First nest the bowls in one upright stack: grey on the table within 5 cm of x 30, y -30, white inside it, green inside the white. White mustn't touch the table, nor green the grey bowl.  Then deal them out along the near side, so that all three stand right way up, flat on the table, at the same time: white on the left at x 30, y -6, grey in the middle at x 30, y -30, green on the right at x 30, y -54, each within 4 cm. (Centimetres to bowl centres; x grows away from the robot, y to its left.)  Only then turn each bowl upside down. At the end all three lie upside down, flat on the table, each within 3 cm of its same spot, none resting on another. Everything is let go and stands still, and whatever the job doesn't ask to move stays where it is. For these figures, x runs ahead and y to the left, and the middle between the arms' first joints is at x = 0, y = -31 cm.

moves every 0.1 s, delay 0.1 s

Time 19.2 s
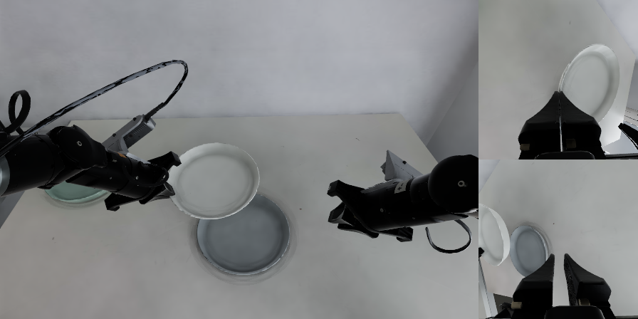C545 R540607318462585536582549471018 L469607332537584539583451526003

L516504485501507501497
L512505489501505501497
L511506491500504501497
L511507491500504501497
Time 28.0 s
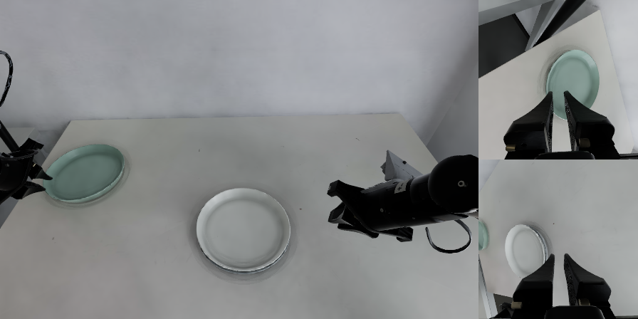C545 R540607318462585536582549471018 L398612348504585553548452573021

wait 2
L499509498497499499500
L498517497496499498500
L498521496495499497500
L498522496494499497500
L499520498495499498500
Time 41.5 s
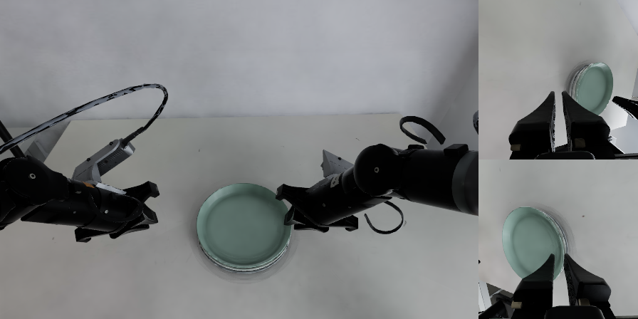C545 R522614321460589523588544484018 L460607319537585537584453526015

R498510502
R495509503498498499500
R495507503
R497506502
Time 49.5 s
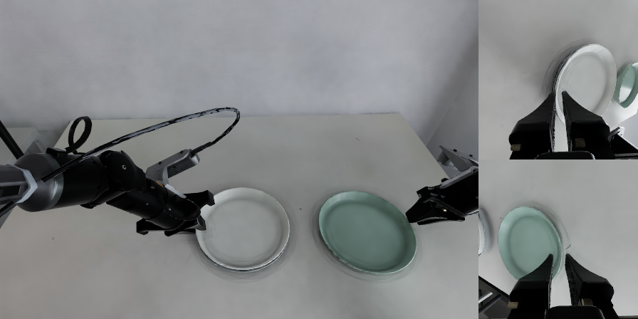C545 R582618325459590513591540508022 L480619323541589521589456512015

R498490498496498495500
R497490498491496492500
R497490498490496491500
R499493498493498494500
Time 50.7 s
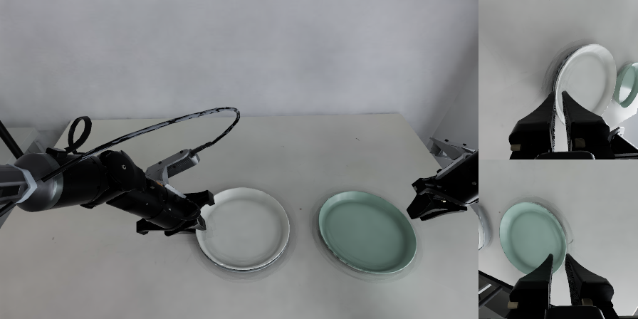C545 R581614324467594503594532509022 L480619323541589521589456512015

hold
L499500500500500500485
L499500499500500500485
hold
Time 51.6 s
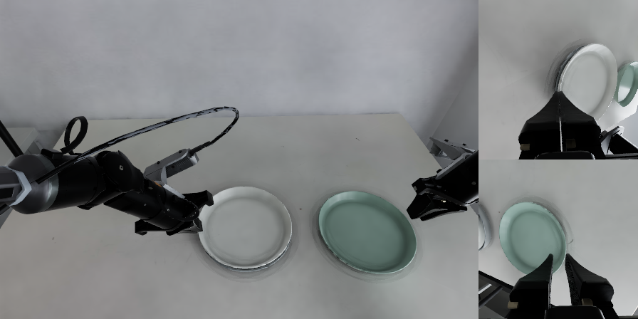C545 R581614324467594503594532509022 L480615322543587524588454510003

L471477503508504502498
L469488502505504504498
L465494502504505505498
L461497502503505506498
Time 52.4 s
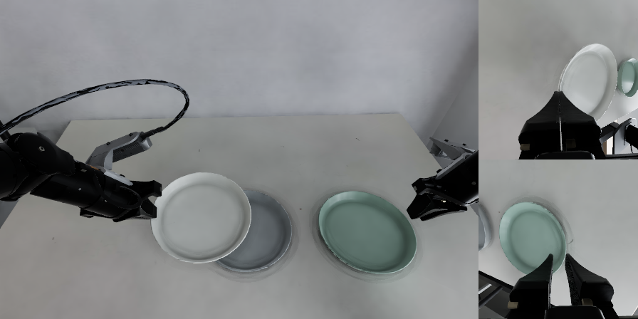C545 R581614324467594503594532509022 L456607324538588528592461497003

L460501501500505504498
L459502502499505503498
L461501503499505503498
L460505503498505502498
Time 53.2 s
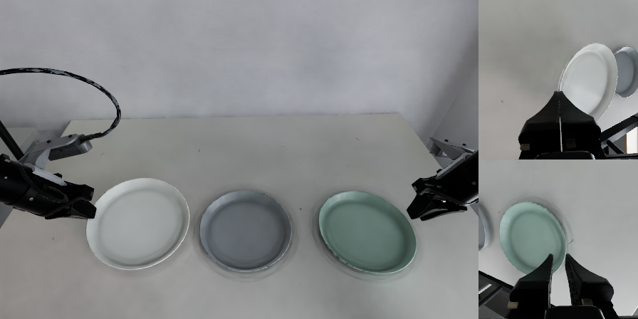C545 R581614324467594503594532509022 L429609325534591525594468488003

L484506501497503497498
L484507501497503496498
L487507500497503496498
L490505500498502496498
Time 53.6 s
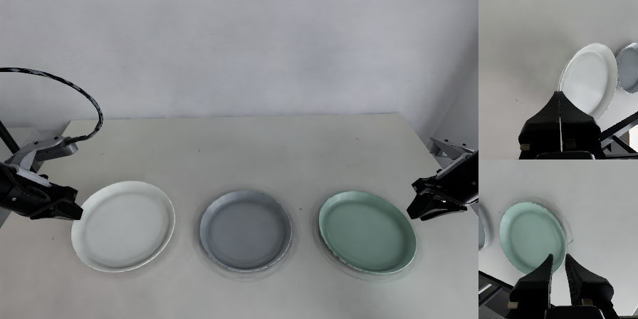C545 R581614324467594503594532509022 L423610325535591523594468486003

L493504500498502496498
L494504500498502496498
L495504500497502496498
L495504499497502496498
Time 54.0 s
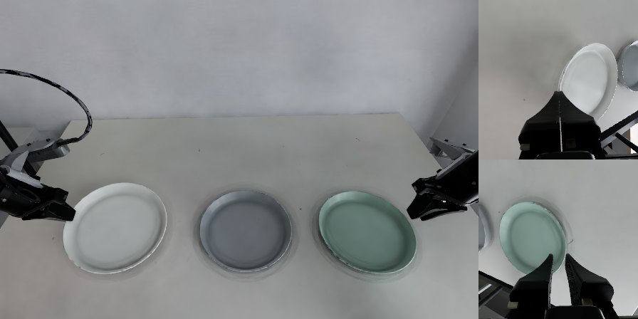C545 R581614324467594503594532509022 L420611325535591522593467485003

L496503499498502496498
L499503499498501496498
L502502499498501496498
L503502499498500496498
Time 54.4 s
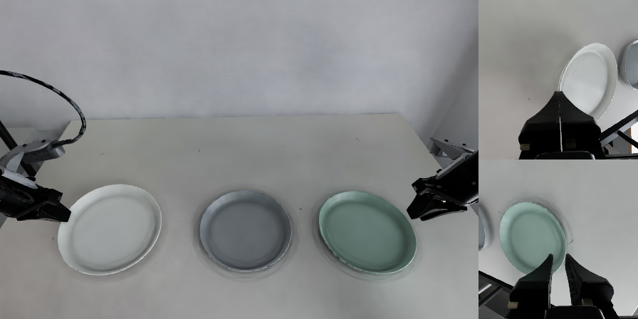C545 R581614324467594503594532509022 L418612325536591521593467484003

L503501499498500496498
L503501499498500496498
L504501499498500496498
L503501499499500497498
L503500500
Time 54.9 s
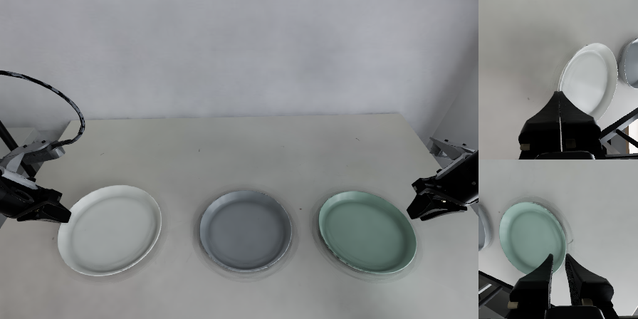C545 R581614324467594503594532509022 L418612325537591519592465484003

L502500501
L502499501
hold
hold
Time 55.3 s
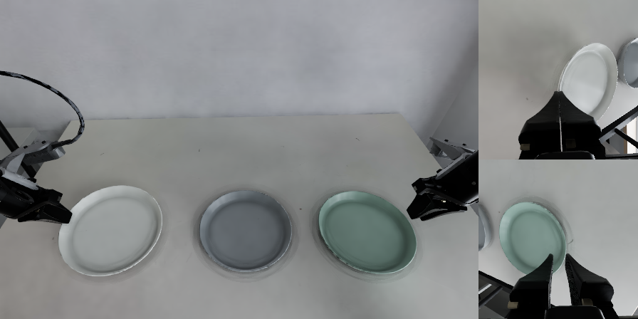C545 R581614324467594503594532509022 L419612325538590519592464484003

hold
hold
L500511500498499497498
L500522500497499494498
L500528499495499493498
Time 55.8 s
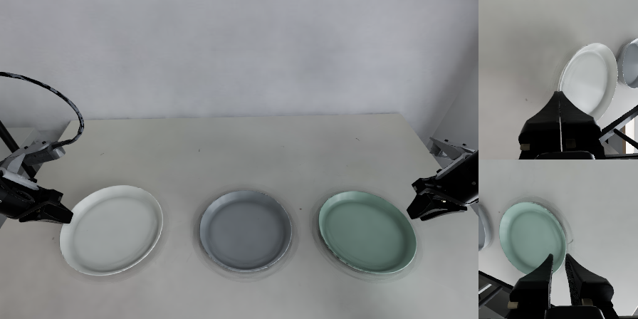C545 R581614324467594503594532509022 L419614325541589518591461485003

L500528499493499494498
L500521498494499496498
L500514499496499498498
L500507500499500500520
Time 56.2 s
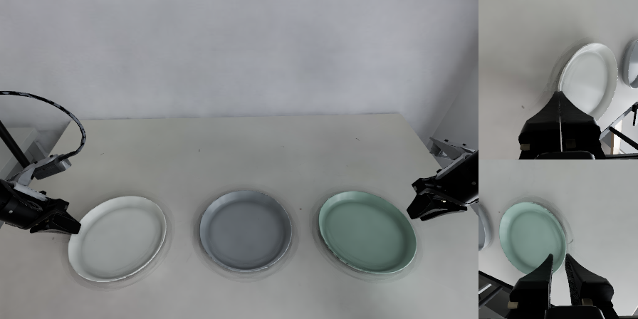C545 R581614324467594503594532509022 L419622325547588512588455489003

L500503500500500500520
L500502500500500501513
hold
hold
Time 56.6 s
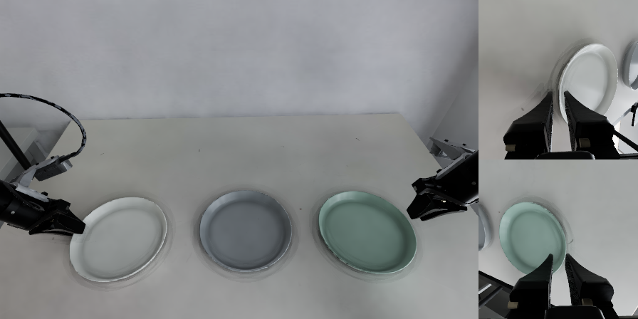C545 R581614324467594503594532509022 L419622325547587513588454489021

hold
hold
L500487499503501503500
L500472499506501507500
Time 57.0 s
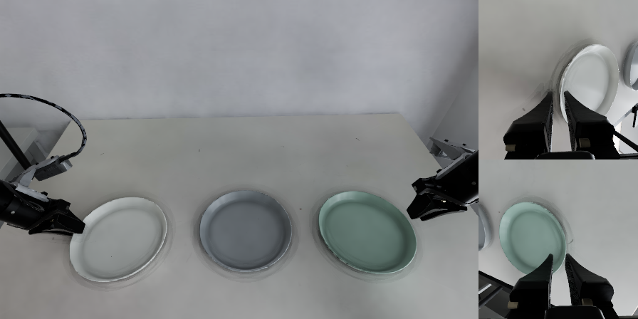C545 R581614324467594503594532509022 L419622325546588514589455489021

L501472498500503511500
L502479496492505513500
L502490496491504510500
L500494496494502506500
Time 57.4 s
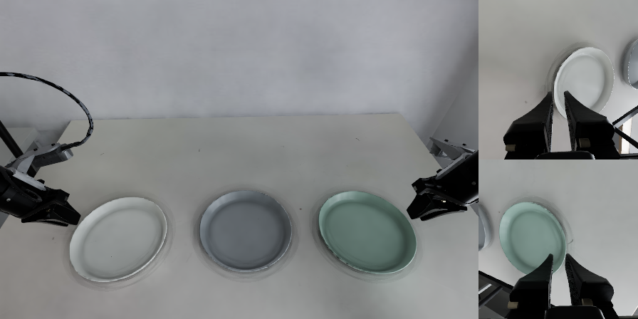C545 R581614324467594503594532509022 L420615326536593510593466485021

L499497497498500503500
L498497499
L498497500
L498497499
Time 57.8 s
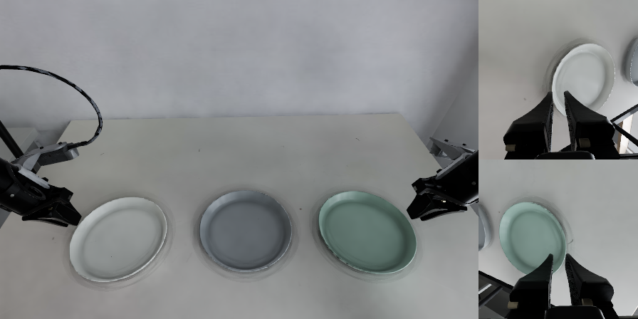C545 R581614324467594503594532509022 L420615325535593508593467486021

L498497500
L498498500
hold
hold
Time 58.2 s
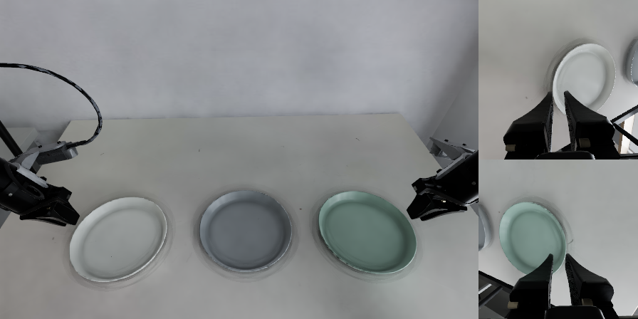C545 R581614324467594503594532509022 L419614325534594508594468486021

hold
R501509500497500501500 L500508500497501499500
R502515501495500502500 L501515500495501498500
R502518501494500502500 L501519500494501497500
R502516501495500502500 L501520499494500497500
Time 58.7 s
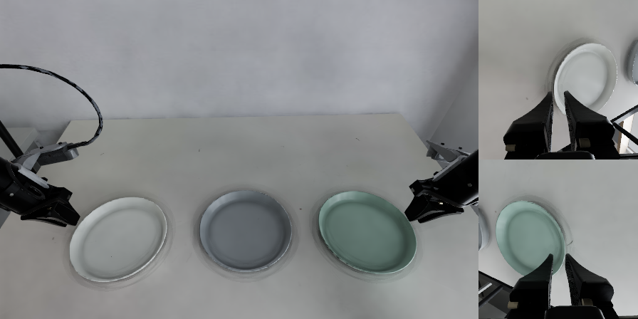C545 R581618325466594499594534507022 L419617325535594505593466487021

R502509500497500501500 L501513499496500498500
R501507499498500501500 L501511500497500498500
R501506499498500501500 L501510501497501498500
R501507499498500501500 L502512500496501498500
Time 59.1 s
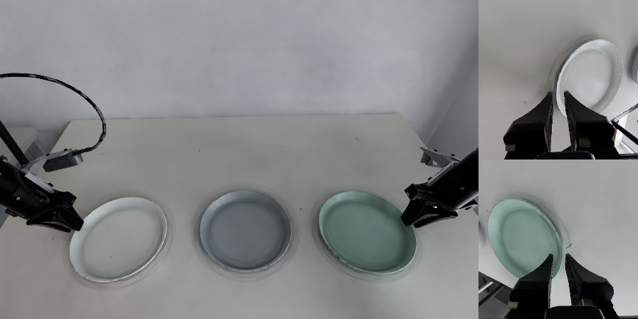C545 R581621324465593495593535506022 L419620325536593502593464488021

R500508500497500501500 L503512499496501498500
R500508499 L503512498496501498500
R500506499498499501500 L502510498497501498500
R500503499 L502507499
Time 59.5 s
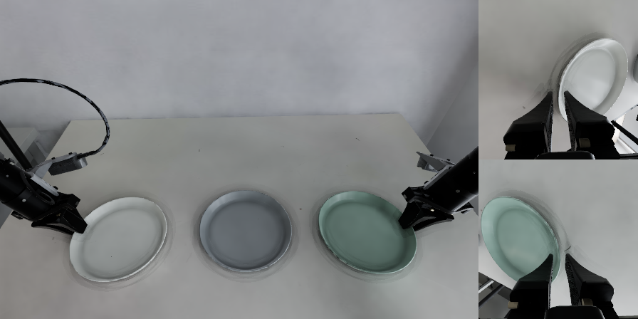C545 R581624324464593492593537505022 L420623325538593498592463489021

L501505499
L501503499
L501503499
L501503499
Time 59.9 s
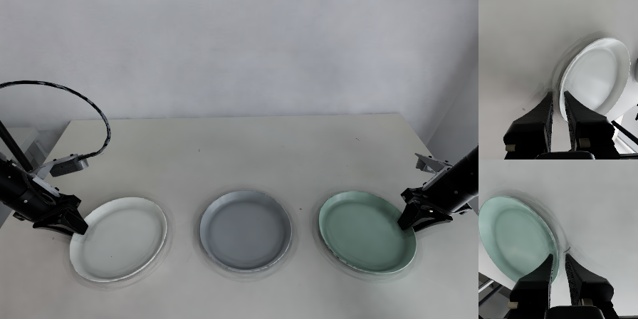C545 R581625324464593492593537505022 L420623325538593498592462489021

L502503498
L502502499
L501501499
hold
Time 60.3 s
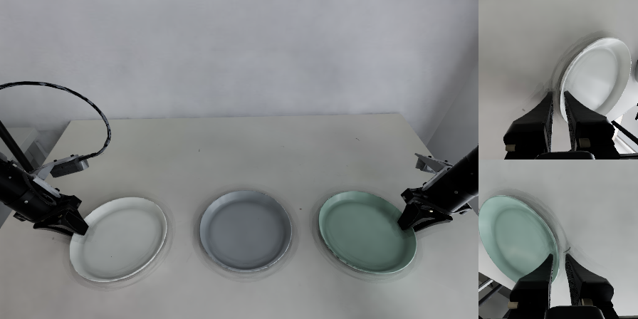C545 R581625324464593492593537506022 L420624325538592497592462489021

hold
hold
R500500500500501500478 L501500499500499500478
R500500500500501500478 L501500499500499500478
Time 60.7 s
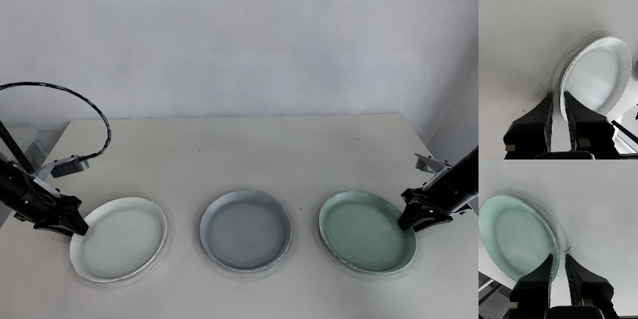C545 R581625324464593492593537506009 L420624325538592497592462488008

R500499500500501500491 L501500499499499500492
hold
hold
hold
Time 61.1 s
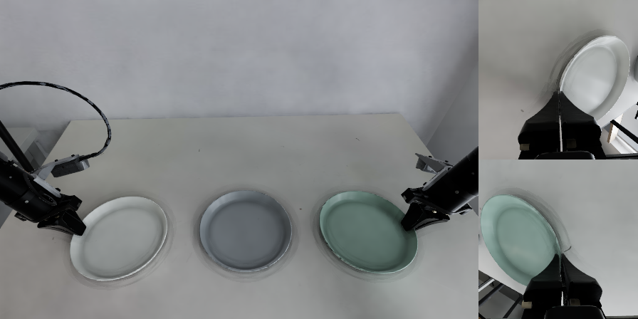C545 R581624324463593492593537506005 L420624325539592497591461488003

R500486503507498496496 L500487502506501505497
R499472505514496492496 L500473504512504509497
R498462507519494489496 L500461506518506513497
R499459508522493488497 L500455508520507514497
R498461507522492488497 L500455507521507515497
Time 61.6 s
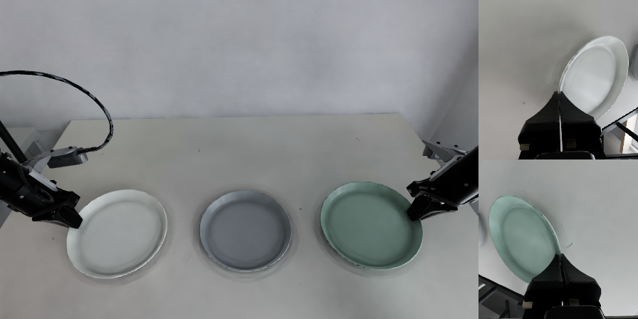C545 R580613326472596506595526515004 L421614326529595509594473480003

R497462507521491488497 L500457508521508515497
R496468508521490487497 L500461508521508515497
R497471510521490487497 L500464510521509516497
R497476511521489486497 L499469512521510517497
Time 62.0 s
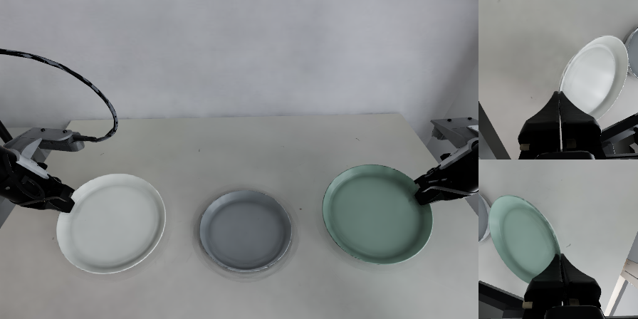C545 R579601326482596523595510529004 L423602325518595526594491468003

R497478513522488486497 L499472513521510518497
R496479514522488485497 L499474514521511518497
R496479515522488485497 L500474515521511519497
R495479515522488485497 L500475516522512519497
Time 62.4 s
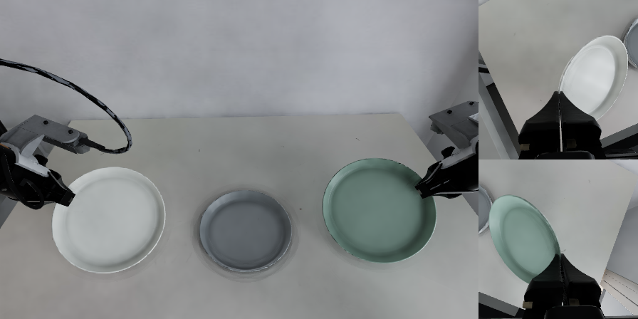C545 R576595326491592539590491542004 L426595325508591540589511456003

R495479516523487484497 L500475517523512518497
R494479516523487485497 L501475518523512518497
R493479517524486485497 L501474519524512518497
R493477517524486485497 L502472518525512518497
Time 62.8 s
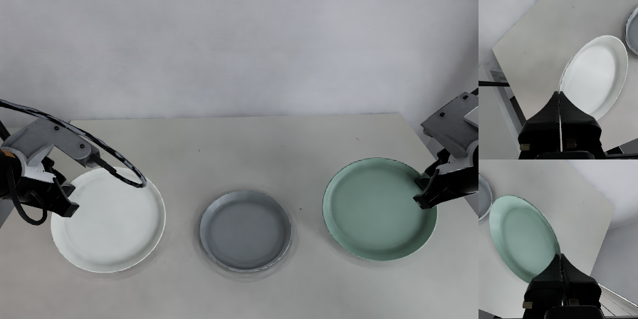C545 R574591326497584554581471551004 L428592325501584554579532448003

R492476517525486485497 L502471518526513518497
R491475516526486485497 L503470518526513518497
R490474516526486485497 L504469518526514518497
R488474516526485486497 L506469518527514517497
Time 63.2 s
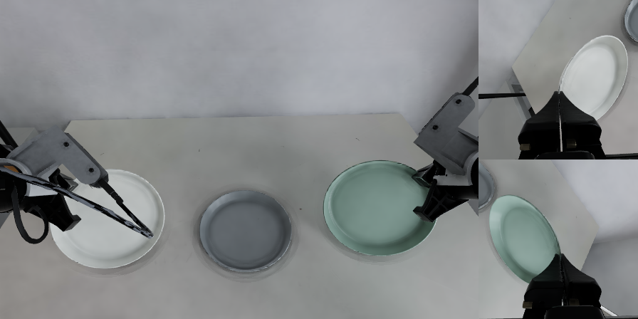C545 R572588326499574568567450555004 L430589325498574567565552445003

R487473515526485486497 L507468517528514517497
R485474514526484486497 L508468517528515517497
R484474513526484486497 L510468516528515517497
R482475512527483486497 L511469515528516517497
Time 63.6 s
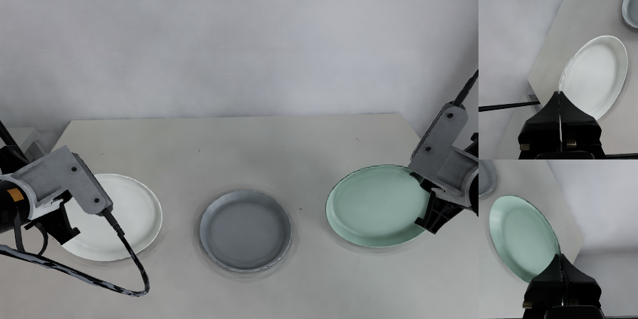C545 R570586326499561579550432554004 L432587325499561579548569447003

R480475511527482486497 L513469515528516516497
R479476509527482486497 L514470514528517517497
R478475508527482487497 L515472512528517518497
R479476507526482487497 L517475510527518518497
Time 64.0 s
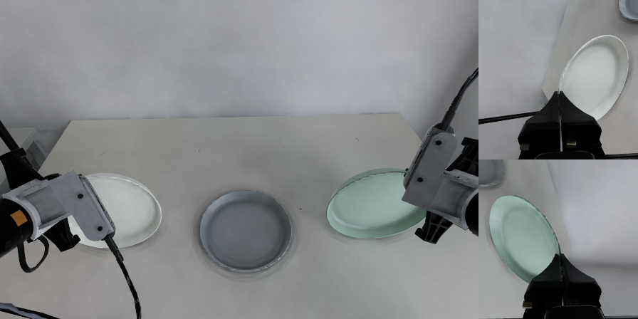C545 R566585325493547588528416547004 L435585325504545589531584456003

R479478506526482488497 L518477508526519518497
R479480504526481488497 L518480507525519517497
R478481503526480488497 L519483506524520516497
R478485503524479490497 L519488506522520513497
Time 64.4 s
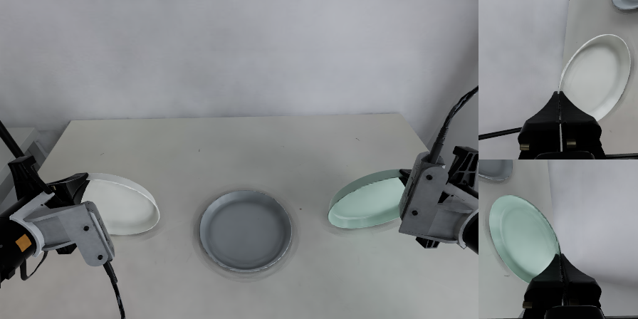C545 R564584324484532594507406533004 L437584325513529595508595470004

R478490503523478491497 L519491506521521511497
R480493503518481496497 L517494506516519507497
R483496503514485500497 L514496506511515502497
R488498503509489504497 L511498505507512499497
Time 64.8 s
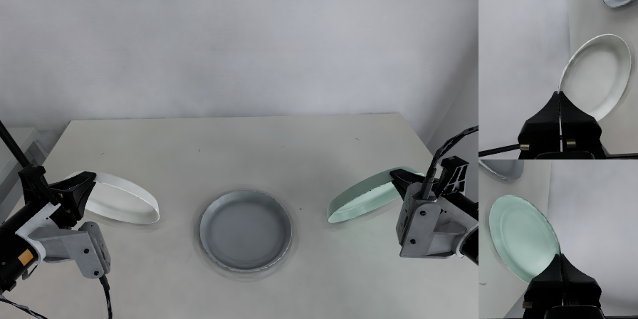C545 R560585325471520593492402518004 L440584326526518595494598483004

R491499503507491505497 L508500505505509498497
R491501502505491505497 L507502504504508497497
R491504501504491505497 L506504504503508497497
R492505501504492504497 L505506503502507497497
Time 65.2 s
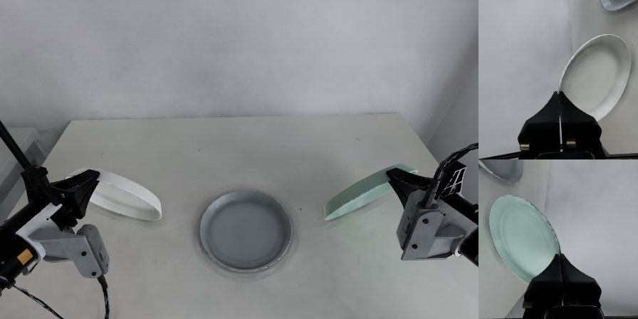C545 R560585326465515592492401513004 L441584328532514594494599487003

R492504500502494504497 L506505502501506497497
R493504499501495504497 L505505501500504498497
R494503499500496504497 L505505501500503498497
R494503499500497504497 L505505501500503498497
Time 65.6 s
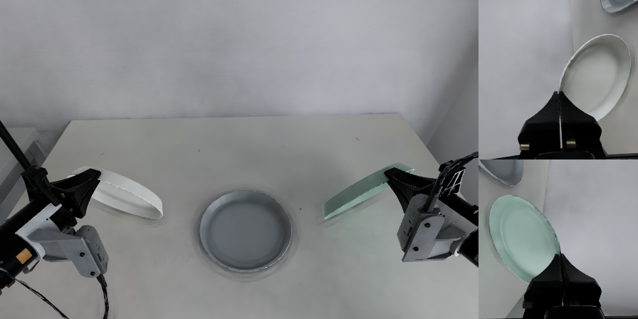C545 R559585326463513592492401511004 L441585328534512593494599489003

R494503500500497504497 L505504501499503498497
R494503500500497504497 L504504501499503498497
R494502499500497504497 L503504501499502497497
R495502499500498503497 L503504501499502497497
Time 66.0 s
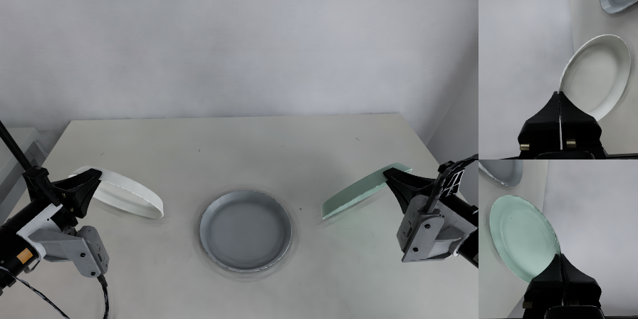C545 R558586326461512591493401510004 L441585328535512593494599490003

R497502499 L503504500499502498497
R498502499 L503504500
R498502499 L503504500
R499501499 L503504500
